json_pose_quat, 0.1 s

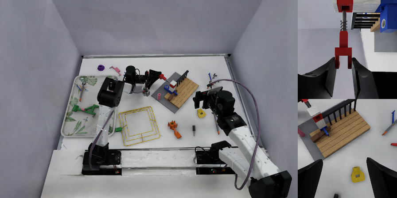R 280 -232 197, 89 23 -39, 25 -97 0, 82. L 487 -17 114, -7 -100 1, 0 -1 -100, 27. Camera -173 54 959, 50 0 -87, -1 -100 0
{"right": {"position": [0.280, -0.232, 0.197], "rotation": [0.070, -0.827, -0.107, -0.547], "gripper": 0.082}, "left": {"position": [0.487, -0.017, 0.114], "rotation": [0.027, -0.025, -0.702, 0.711], "gripper": 0.027}}

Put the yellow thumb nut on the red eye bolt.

{"right": {"gripper": 0.083}, "left": {"position": [0.483, -0.021, 0.112], "rotation": [0.027, -0.020, -0.703, 0.711], "gripper": 0.000}}
